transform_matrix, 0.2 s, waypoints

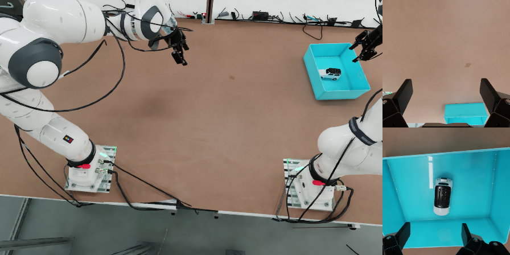R 590 -743 181, 2 28 -96, -100 1 -1, 79. L 442 95 264, -1 -42 -91, 100 -2 0, 88. Camera -281 26 1085, 41 3 -91, 7 -100 0
right matrix: -0.004 -1.000 0.015 0.590 -0.961 0.008 0.277 -0.743 -0.277 -0.013 -0.961 0.181; gripper: 0.079
left matrix: 0.015 1.000 -0.007 0.442 0.907 -0.016 -0.420 0.095 -0.420 0.000 -0.907 0.264; gripper: 0.088

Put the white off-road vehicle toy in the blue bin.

right matrix: -0.017 -1.000 -0.002 0.585 -0.965 0.016 0.261 -0.744 -0.261 0.006 -0.965 0.179
left matrix: 0.009 1.000 -0.007 0.441 0.907 -0.011 -0.422 0.096 -0.422 -0.003 -0.907 0.264
